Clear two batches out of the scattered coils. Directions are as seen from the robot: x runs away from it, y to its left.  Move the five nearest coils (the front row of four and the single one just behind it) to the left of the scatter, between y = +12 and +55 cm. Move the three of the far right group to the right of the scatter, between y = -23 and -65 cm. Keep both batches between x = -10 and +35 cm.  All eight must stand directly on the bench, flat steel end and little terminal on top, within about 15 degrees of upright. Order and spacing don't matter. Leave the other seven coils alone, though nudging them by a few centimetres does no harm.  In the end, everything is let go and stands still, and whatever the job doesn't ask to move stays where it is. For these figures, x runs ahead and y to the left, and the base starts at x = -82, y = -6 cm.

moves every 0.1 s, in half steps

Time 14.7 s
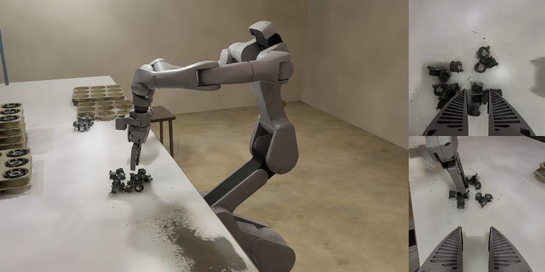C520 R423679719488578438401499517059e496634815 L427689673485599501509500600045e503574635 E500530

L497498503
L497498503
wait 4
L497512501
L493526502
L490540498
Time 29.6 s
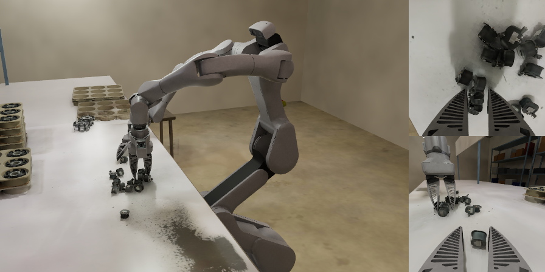C520 R408699716486528405401499515057e483624809 L432703678495598521402500478038e502569638 E500530

L501504503501500498474
L501502503501500498487
L504502501501500498487
L504502501500500500487
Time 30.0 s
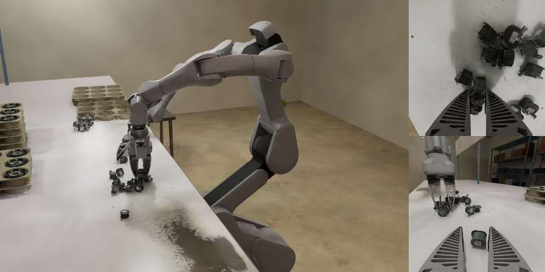C520 R408699716486528405401499515057e483624809 L432703678496598522402500478032e502569638 E500530

L502494501
L502486501
L501464498
L500446500
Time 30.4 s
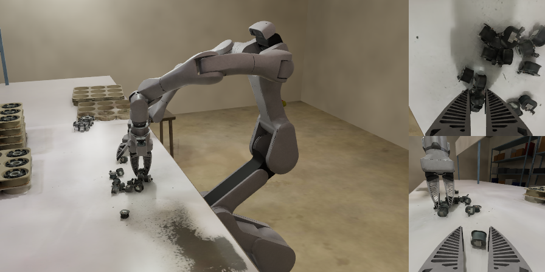C520 R408699716486528405401499515057e483624809 L433699678496598522402500479032e503567637 E500530

L497434501
L498434499
L498460499
L498484499e502484507
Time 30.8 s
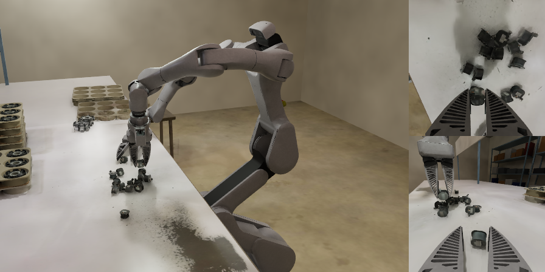C520 R408699716486528405401499515057e483624809 L433690678496598522402500479032e505560637 E500530

Le499492508
L495494502
L497496503
hold
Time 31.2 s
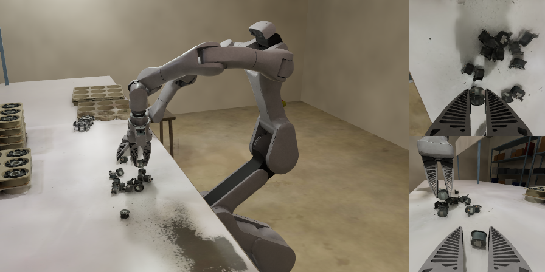C520 R408699716486528405401499515057e483623810 L433689678496598521402500478032e505559637 E500530

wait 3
R499492502 L501498486503496499490
R500484506 L503496469503492499490
R499472514503500499500 L508494441507466498490
R499464519 L513492423513440499490
